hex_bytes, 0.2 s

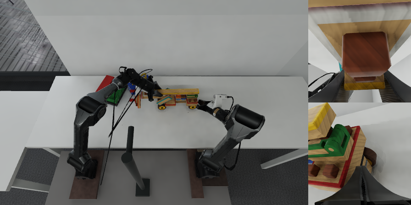R 279 807 526, -42 44 79, 89 38 26, 0. L 36 750 555, 73 68 4, -3 -2 100, 31. Camera 889, 0 84 54, 100 0 0

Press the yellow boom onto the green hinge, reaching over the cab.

800800800800800800FFF7FC8008048187CB815FFF
